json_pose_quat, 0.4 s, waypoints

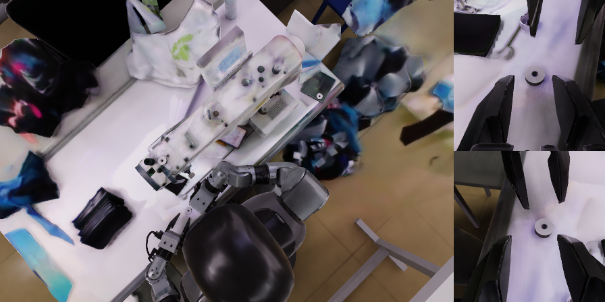R 112 105 41, -16 83 -53, 98 18 -1, 36. L 110 163 33, 34 -80 -50, -92 -39 0, 32. Camera 147 -59 792, 5 -4 -100, -66 -75 0
{"right": {"position": [0.112, 0.105, 0.041], "rotation": [0.374, -0.562, -0.672, -0.305], "gripper": 0.036}, "left": {"position": [0.110, 0.163, 0.033], "rotation": [0.278, 0.721, -0.478, 0.418], "gripper": 0.032}}

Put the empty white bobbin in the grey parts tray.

{"right": {"position": [0.116, 0.113, 0.035], "rotation": [0.390, -0.548, -0.673, -0.309]}, "left": {"position": [0.112, 0.178, 0.042], "rotation": [0.275, 0.723, -0.478, 0.417]}}
